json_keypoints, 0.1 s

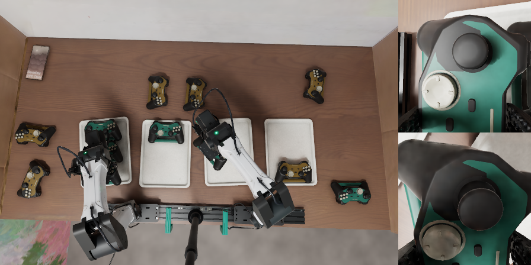R 262 -61 125, -5 3 -100, 66 -75 -5, 63. L 155 377 108, -21 35 -91, 98 6 -20, 65. Camera 142 8 1147, 17 -1 -99, 2 -100 1
{"right": {"points": [268.1, -64.3, 244.7, 234.7, -30.0, 127.0, 289.5, -92.3, 122.7]}, "left": {"points": [180.0, 335.1, 217.5, 196.2, 379.3, 99.3, 113.4, 373.9, 116.3]}}

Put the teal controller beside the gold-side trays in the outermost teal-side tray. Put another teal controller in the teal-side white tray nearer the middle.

{"right": {"points": [266.0, -21.7, 255.5, 244.2, -0.8, 137.5, 277.9, -26.1, 134.3]}, "left": {"points": [181.2, 340.2, 194.6, 167.7, 387.7, 83.1, 126.2, 382.7, 94.4]}}
